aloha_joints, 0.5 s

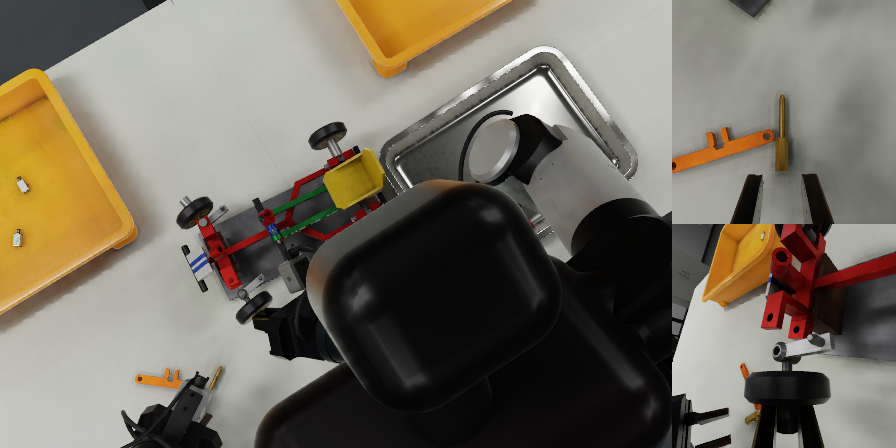R joints -63 -24 105 -106 30 65 60, 209 104 88, 56 61 -56, 12 -73 -68, 14. L joints 2 81 -45 -118 23 12 82, 148 269 46, 28 -42 -86, -84 -54 -1, 27. Camera 89 63 1285, 15 -9 -98, -53 -85 0
[0.026, 1.408, -0.786, -2.064, 0.410, 0.206, 1.437, 0.56, -1.107, -0.424, 1.837, -1.850, 0.528, 1.133, 1.039, 0.29]

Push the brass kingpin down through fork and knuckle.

[-0.117, 1.347, -0.910, -1.975, 0.464, 0.216, 1.475, 0.58, -1.107, -0.424, 1.837, -1.850, 0.528, 1.133, 1.039, 0.00]
